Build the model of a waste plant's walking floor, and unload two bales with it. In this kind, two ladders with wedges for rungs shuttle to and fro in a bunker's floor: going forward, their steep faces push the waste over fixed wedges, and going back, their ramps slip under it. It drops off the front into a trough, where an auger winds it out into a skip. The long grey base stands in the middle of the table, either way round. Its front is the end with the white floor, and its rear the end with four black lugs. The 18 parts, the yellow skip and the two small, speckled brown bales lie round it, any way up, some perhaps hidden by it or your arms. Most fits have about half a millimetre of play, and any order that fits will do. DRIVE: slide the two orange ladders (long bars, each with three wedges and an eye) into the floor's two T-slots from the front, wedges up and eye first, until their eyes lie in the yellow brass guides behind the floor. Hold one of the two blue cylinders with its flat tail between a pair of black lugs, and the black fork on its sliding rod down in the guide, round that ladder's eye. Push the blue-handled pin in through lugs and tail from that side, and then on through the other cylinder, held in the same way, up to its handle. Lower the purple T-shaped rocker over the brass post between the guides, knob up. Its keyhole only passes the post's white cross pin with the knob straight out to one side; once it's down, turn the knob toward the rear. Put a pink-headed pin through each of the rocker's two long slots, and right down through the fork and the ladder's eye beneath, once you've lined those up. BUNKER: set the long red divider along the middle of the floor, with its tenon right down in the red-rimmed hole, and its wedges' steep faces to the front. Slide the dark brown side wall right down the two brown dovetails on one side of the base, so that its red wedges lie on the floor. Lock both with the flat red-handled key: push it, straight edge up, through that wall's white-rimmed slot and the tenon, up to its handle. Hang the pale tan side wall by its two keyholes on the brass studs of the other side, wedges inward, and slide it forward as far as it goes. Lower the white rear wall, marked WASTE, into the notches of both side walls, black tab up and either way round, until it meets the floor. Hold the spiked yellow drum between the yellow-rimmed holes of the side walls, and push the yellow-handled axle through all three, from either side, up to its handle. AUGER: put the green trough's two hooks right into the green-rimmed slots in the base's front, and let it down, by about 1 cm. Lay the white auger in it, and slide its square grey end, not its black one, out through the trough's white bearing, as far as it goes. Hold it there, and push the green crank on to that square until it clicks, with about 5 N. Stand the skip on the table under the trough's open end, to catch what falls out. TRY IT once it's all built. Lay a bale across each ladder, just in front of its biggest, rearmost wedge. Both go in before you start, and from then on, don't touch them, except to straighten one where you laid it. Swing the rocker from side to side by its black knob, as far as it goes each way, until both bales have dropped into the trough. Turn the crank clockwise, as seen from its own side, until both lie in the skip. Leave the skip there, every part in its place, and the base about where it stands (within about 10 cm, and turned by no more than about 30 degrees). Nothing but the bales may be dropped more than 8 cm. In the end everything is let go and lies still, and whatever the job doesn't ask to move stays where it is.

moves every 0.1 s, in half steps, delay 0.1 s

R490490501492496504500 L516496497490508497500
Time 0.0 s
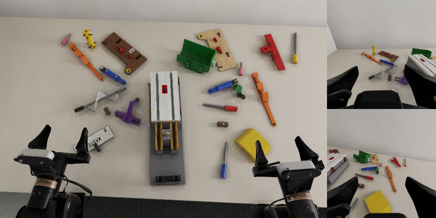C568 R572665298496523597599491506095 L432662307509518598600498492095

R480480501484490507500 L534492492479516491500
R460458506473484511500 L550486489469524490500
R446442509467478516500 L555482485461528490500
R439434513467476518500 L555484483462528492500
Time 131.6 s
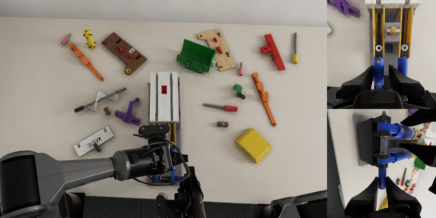C568 R515693278501574567499433574014 L492693292497598519600503501030

R494498500506506498500
R496498500
R496500498
hold
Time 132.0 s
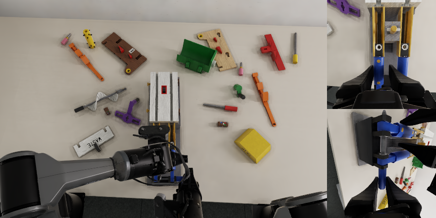C568 R514693278504572569500431572014 L492693292496598519600504501030

hold
hold
hold
R498500498500500502514
R498500498500500502514
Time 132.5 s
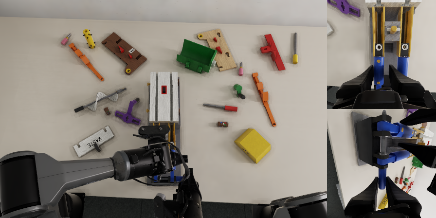C568 R514693278503572570500430572016 L492693292496598519600504501030

R502502498498500500508
R514506497
R516508497498504496500
R516506497
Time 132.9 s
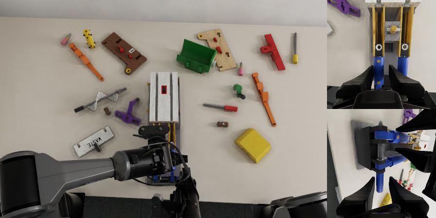C568 R512692278501571570500430571027 L492693292496598519600504501030

R514504497
R512504499
R508502502
R504500502
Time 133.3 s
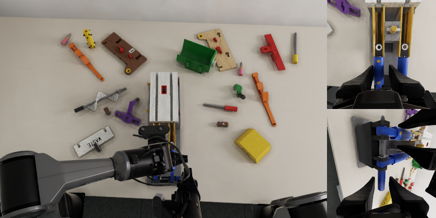C568 R513693278502572570500430572027 L492693292496598519600504501030

hold
hold
R501488490 L500500500500500500505
R503476478498498502500 L500500500500500500505
R500468468
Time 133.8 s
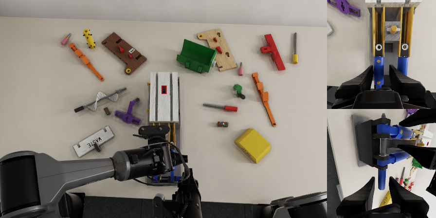C568 R514693277503572569500431572027 L492693292496598519600504501033

R496462464
R490484454484496505500
R485506445470494508500
R489526441458494508500 L500484498
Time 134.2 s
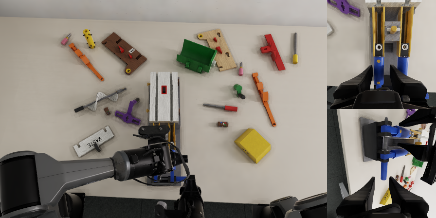C568 R515690272502575567500433575027 L492693292496598519600504501035

R489536437452492509500 L502468494
R495534442448494509500 L502454492
R503532450448496509500 L503448488
R508524460450500511500 L504448504502496496500
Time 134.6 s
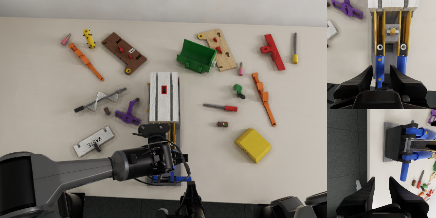C568 R515695262498589546500454589027 L491689292495598520600505501035

R508518466451502515500 L503448522506492496500
R509506481457504516500 L501458550510486495500
R510498493463506518500 L496466572512482497500
R508492502469506518500 L492472583514482497500
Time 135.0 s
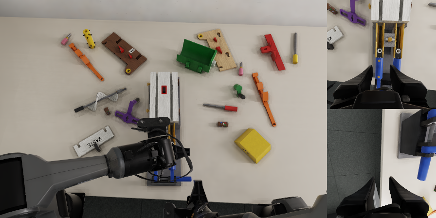C568 R519698258495597522505478597027 L492682296495597522600504505035

R515486513473508519500 L489482587514482499500
R523482525477512519500 L485490587514482501500
R528480533479514519500 L481494589514480501500
R519484525485510515500 L488496567510486499500
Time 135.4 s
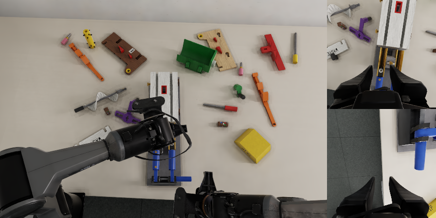C568 R523697261489599508513494599027 L490678310493595529599503516035

R523480527489510517500 L486498567510486499500
R532476532489516517500 L482500573512484499500
R542472540489520517500 L476500583514484499500
R534478528491514513500 L484498567512486497500
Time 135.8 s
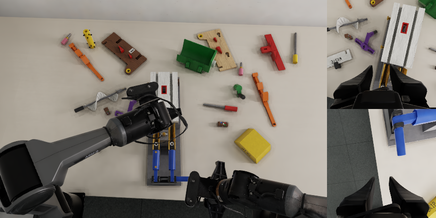C568 R529694266481598502523503597027 L485678321488594533597504524035

R529478524495514512500 L481500565512486497500
R528476529497518512500 L478500571514486499500
R530470536497522514500 L472502582514484499500
R521476527499516512500 L477502565512486499500
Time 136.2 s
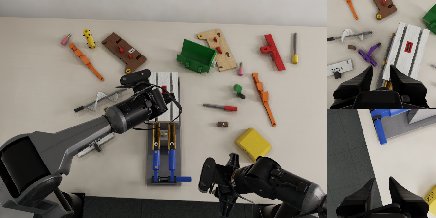C568 R535690271475597500533508594027 L481678331484591537595503532035

R517476527501516512500 L473502564512486499500
R516472533503520514500 L468504568512486499500
R516468541505524516500 L462504576514486499500
R510472534505518512500 L471504562512488499500
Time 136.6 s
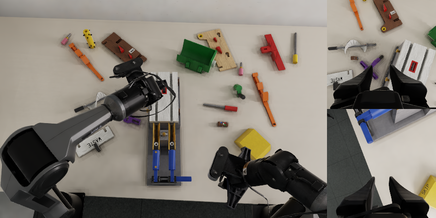C568 R539687275470595502544512589027 L475679342479589541592503539035

R508470538509518512500 L469504560512488499500
R508464546511520513500 L461506562512488499500
R511460553513524515500 L454508571512486499500
R504466544513518511500 L465506556510490499500
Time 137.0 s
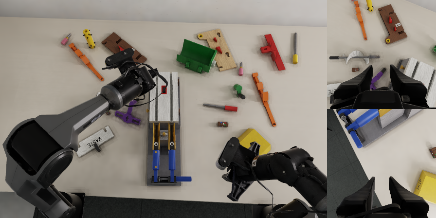C568 R542684280466594508554513583027 L468680351475586544589503545035

R506466546513518509500 L463506556510490499500
R511462550515520509500 L457508558512488499500
R517458557517524511500 L447510565512488501500
R511464548515518509500 L459508552510490499500
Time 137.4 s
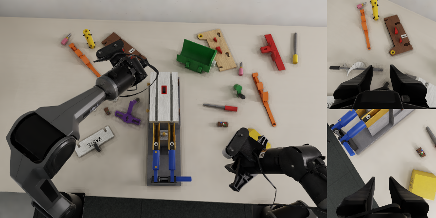C568 R544681286463592515563512577027 L460682360470584545586503551035

R513464547517518509500 L457510550510490501500
R517460553519522509500 L451512553510490501500
R523456561521526509500 L443516559512490501500
R517462553518520505500 L454512546510492499500
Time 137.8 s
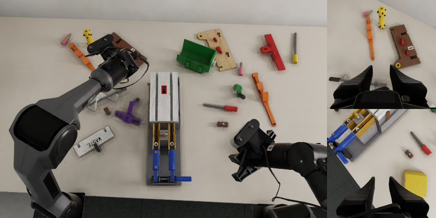C568 R547677292462589524571512570027 L451684367465581547583503556035

R521460555520520505500 L454512544508492500500
R525456559522522505500 L448516547508490500500
R532452566524526507500 L441520551510490501500
R523458555520520505500 L452516541508492502500
